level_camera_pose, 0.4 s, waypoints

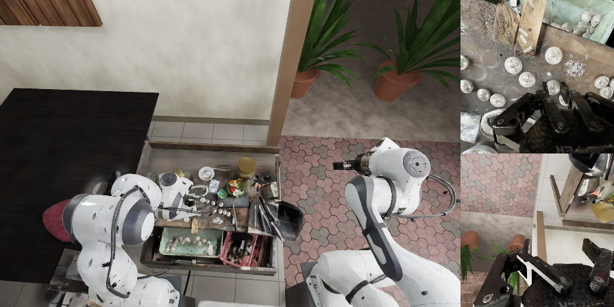R 426 834 474, -5 87 49, -100 -1 -8, 88. L -263 1227 447, 0 100 0, -97 0 -25, 27. Camera 1240, -2 84 54, 100 2 0
R607709368495587549400499492088 L434807362500600500403500475027

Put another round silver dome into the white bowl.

L436801364500600500403500475022
